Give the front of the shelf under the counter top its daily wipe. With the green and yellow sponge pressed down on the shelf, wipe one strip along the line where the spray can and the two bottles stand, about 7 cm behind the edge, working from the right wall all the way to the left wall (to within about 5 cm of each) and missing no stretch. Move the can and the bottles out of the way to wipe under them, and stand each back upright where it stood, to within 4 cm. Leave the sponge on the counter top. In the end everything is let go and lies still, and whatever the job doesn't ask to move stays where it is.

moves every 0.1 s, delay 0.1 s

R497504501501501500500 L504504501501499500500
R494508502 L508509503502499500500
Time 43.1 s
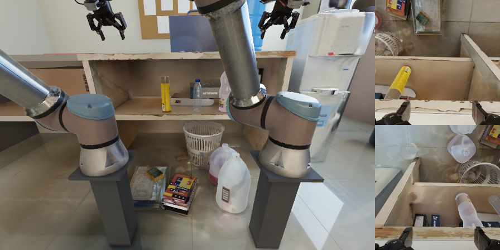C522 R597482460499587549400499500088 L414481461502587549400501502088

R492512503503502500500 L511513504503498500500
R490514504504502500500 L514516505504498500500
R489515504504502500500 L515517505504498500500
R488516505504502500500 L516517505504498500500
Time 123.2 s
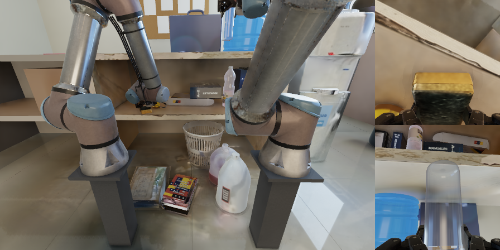C522 R546454467493531595400500493054 L425581517473576559410501457060

L471504498499496500490
L472504498499495500490
L471504498499495500490
L471504498499495501490
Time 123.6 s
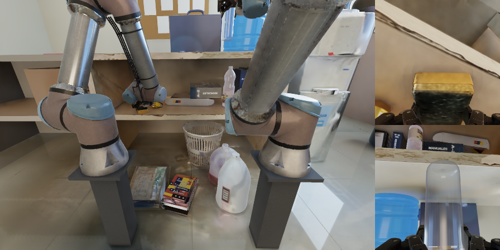C522 R546454467493531595400500493054 L418581517471576558411501454060

L471504498499495501490
L471504498499495501490
L471504498499495501490
L471504497499495501490
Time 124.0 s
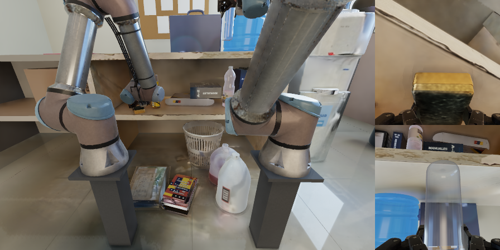C522 R546454467493531595400500493054 L412581517469576557413501451060

L471504497499495500490
L471504497499495500490
L471504498498495500490
L472504498499496500490
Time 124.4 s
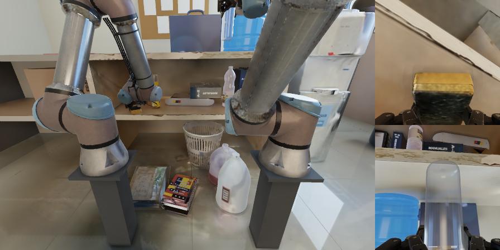C522 R546454467493531595400500493054 L405581517466576555415501447060

L472504498499496501490
L472504498499496501490
L472504497499495501490
L472504497498495501490
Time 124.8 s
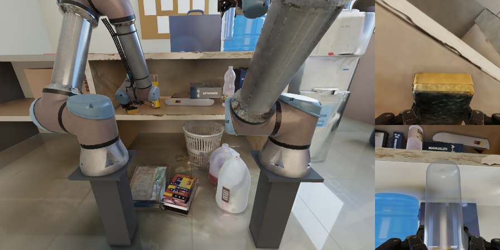C522 R546454467493531595400500493054 L399581517465576554417501444060

L472504497498495500490
L473504498499495500490
L475504497499496500490
L477504497499496500490
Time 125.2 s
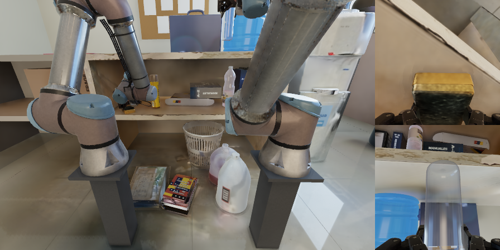C522 R546454467493531595400500493054 L394581517463576553419501442060

L479504497499497501490
L481504498499497501490
L482504498499497501490
L484504498499497500490
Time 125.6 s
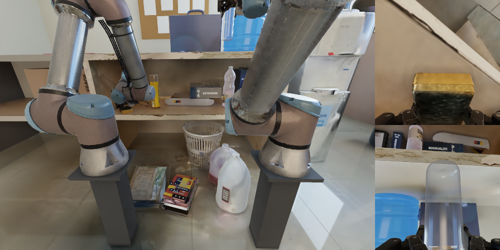C522 R546454467493531595400500493054 L389581517461576552421501439060

L485504497499497500490
L486504497
L487504497
L488503497
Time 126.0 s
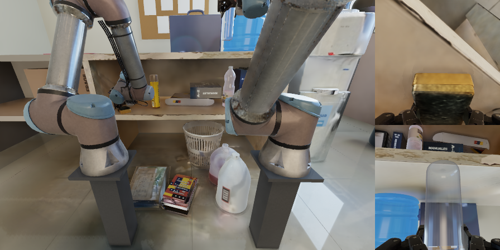C522 R546454467493531595400500493054 L386581517460576551422501438060

L489503497498498501490
L490503497
L491503497
L491503497
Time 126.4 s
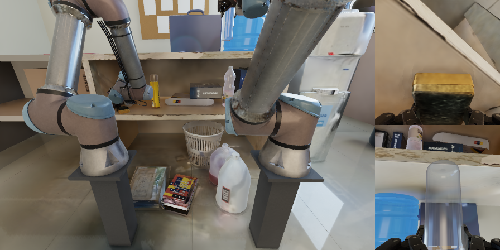C522 R546454467493531595400500493054 L384581517460576551422501437060

L492503497
L492503497
L493503497499499500490
L493503497
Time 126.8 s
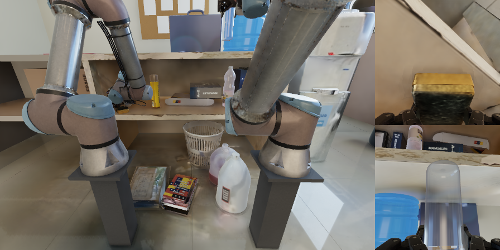C522 R546454467493531595400500493054 L383581517459576550423500437060

L494503497
L494503498
L494503498
L494503498499498500490
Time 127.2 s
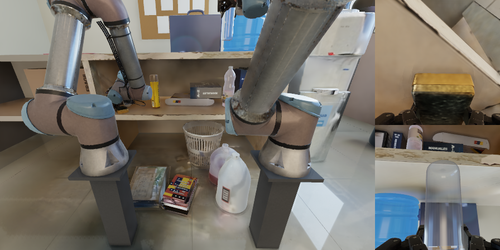C522 R546454467493531595400500493054 L382581517459576550423501436060

L494503498
L494503497
L494502497
L495502497
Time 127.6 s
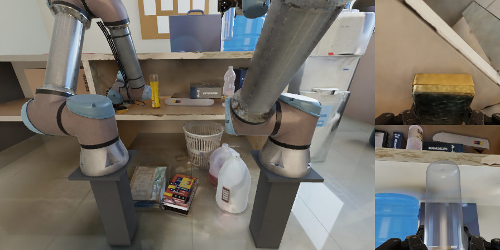C522 R546454467493531595400500493054 L381581517459576550424501436060

L496502497
L497502498
L497502498
L497502498
L498502498
L498502498
L498502498
L498502498
L498502498
L498502498
L498501498
L498501498
R498505500 L499495497
R495509500 L500489497
R493514501 L501484497
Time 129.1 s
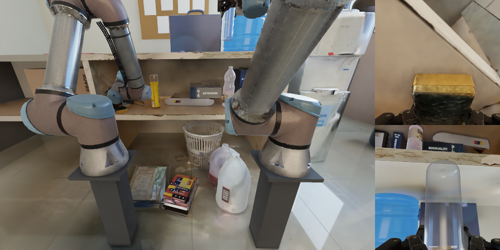C522 R546454467493531595400500493054 L380581517459577549424500435060

R492517501 L502478498
R491519501 L505476498
R491520501 L508477496501501500490
R491520500 L512481493501502500490
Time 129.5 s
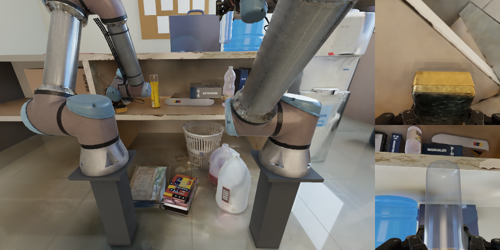C522 R544458468493531595400500493054 L380578516458577548424500435060

R491520500 L516485491501504500490
R491520500 L518489489500504500490
R491520500 L520491487500505500490
R491521500 L521493487500505500490
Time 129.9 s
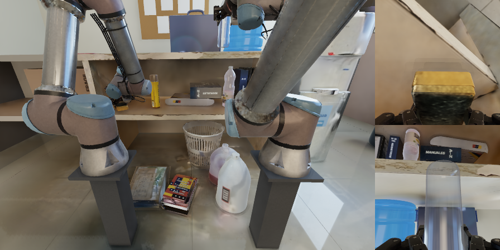C522 R542463468493531595400500493054 L384574514460577550422500437060

R491521500 L521494486500505500490
R491521500 L521494486501505500490
R491520500 L520494487501505500490
R491520500 L520493486501505500490
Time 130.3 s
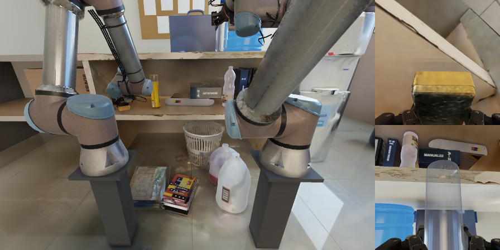C522 R540467468493531595400500493054 L389573511462577551420500440060

R490520500 L520493486501505500490
R490520500 L520492486501505500490
R490520501 L520492486500505500490
R491520501 L520492486500505500490
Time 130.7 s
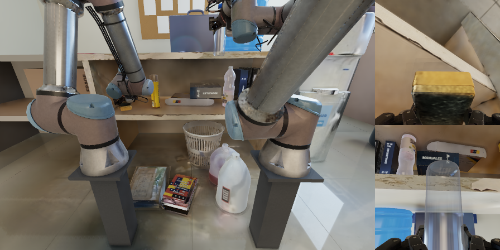C522 R538471468493531595400500493054 L393573508464577553418500443060

R491520500 L520492486500506500490
R491520500 L519493485500505500490
R491520500 L518492485501506500490
R491521500 L517490485501505500490
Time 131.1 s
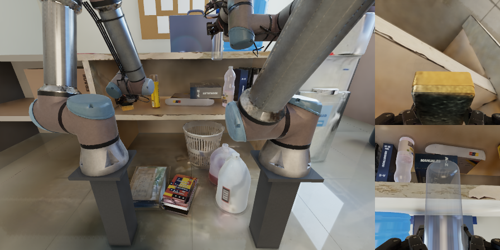C522 R535477468493531595400500493054 L398571504466577554415500447060

R491521500 L517488485501506500490
R492521500 L516487484501505500490
R492521500 L516487484500506500490
R492520500 L515487484500505500490
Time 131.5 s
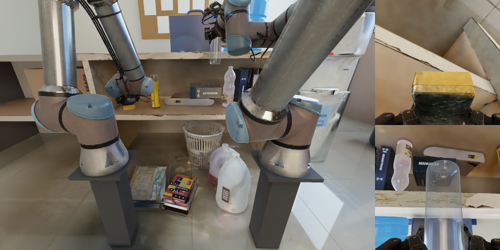C522 R533481468493531595400500493054 L402569501469577556413500451060

R492520500 L514486484500505500490
R493521500 L512485484500505500490
R493521500 L511483483500505500490
R494521500 L510483483501505500490
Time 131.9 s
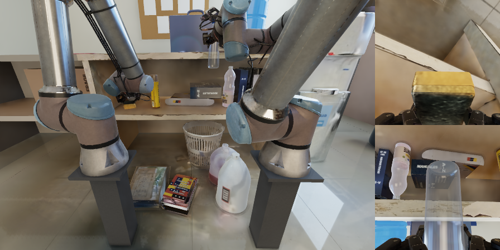C522 R531486468493531595400500493054 L405566497471577557411500454060

R494521500 L510482483501505500490
R494522500 L510482483501505500490
R494521500 L509482484500505500490
R494521500 L509482484500505500490
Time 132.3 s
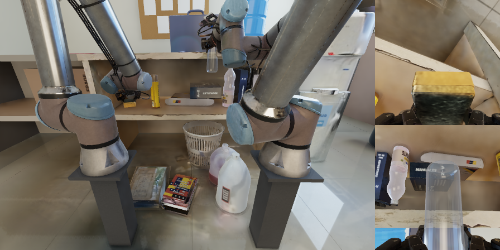C522 R530491468493531595400500493054 L408562493473577558409500459060

R495521499 L508482484500505500490
R495522499 L508482484500505500490
R495522499 L508482483500505500490
R496522500 L508481483500505500490
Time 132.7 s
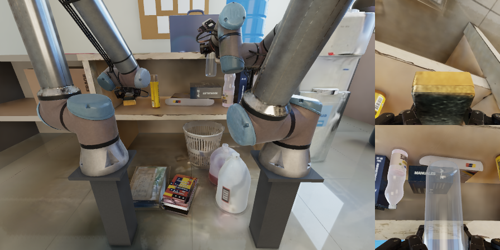C522 R529496468493531595400500493054 L410558489476577559407500463060

R496522500 L508481483500505500490
R496522500 L507481483501505500490
R496521500 L507482484501505500490
R496521499 L507482484501505500490
